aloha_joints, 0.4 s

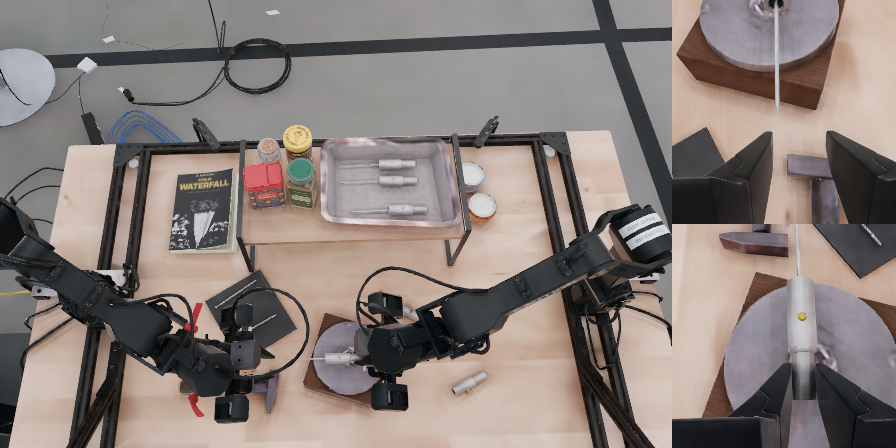R joints 19 105 69 -20 12 16, -115 -15 100, 2 59 -81, 100 -2 0, 12. L joints -32 80 36 -7 -21 -24, -125 146 90, 1 -68 -73, -100 1 -1, 28. Camera -296 31 1046, 42 -1 -91, -3 -100 0
[-0.561, 1.400, 0.620, -0.129, -0.368, -0.421, 0.35, 0.340, 1.838, 1.212, -0.342, 0.210, 0.286, 0.15]

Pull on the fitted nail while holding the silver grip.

[-0.440, 1.528, 0.766, -0.118, -0.293, -0.322, 0.29, 0.340, 1.838, 1.212, -0.342, 0.210, 0.286, 0.00]
